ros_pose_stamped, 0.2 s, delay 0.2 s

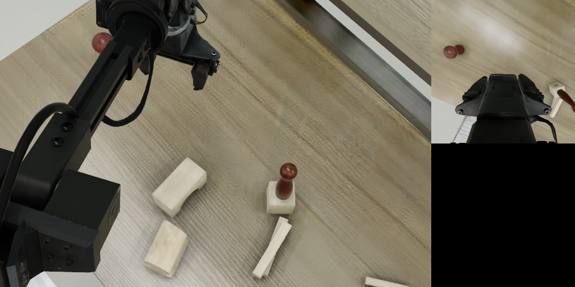R 313 184 116, 1 1 -100, 48 -88 -1, 49. Camera 93 -127 750, 28 31 -91, 74 -67 0
pose: {position: {x: 0.3125, y: 0.1839, z: 0.1159}, orientation: {x: -0.969, y: -0.248, z: -0.004, w: 0.006}}
gripper: {position: 0.0492}

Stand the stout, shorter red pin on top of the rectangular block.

pose: {position: {x: 0.2959, y: 0.2865, z: 0.0923}, orientation: {x: -0.951, y: -0.309, z: 0.005, w: -0.001}}
gripper: {position: 0.0504}
